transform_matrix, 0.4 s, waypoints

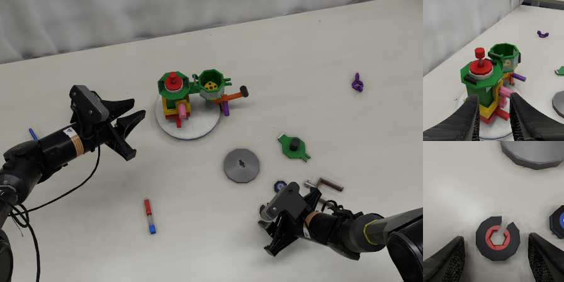R 252 -156 13, 45 42 -79, 68 -73 0, 53. L 444 101 185, 54 -77 -34, -82 -58 0, 26. Camera -6 9 986, 42 -5 -91, -13 -99 0
right matrix: 0.577 0.679 0.454 0.252 0.533 -0.734 0.420 -0.156 0.618 -0.001 -0.786 0.013; gripper: 0.053
left matrix: 0.198 -0.818 0.540 0.444 -0.279 -0.576 -0.769 0.101 0.940 0.002 -0.342 0.185; gripper: 0.026

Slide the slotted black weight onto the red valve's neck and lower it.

right matrix: 0.565 0.680 0.467 0.259 0.517 -0.733 0.442 -0.152 0.643 -0.009 -0.766 0.019; gripper: 0.054
left matrix: 0.194 -0.817 0.543 0.443 -0.278 -0.577 -0.768 0.101 0.941 -0.002 -0.339 0.184; gripper: 0.027
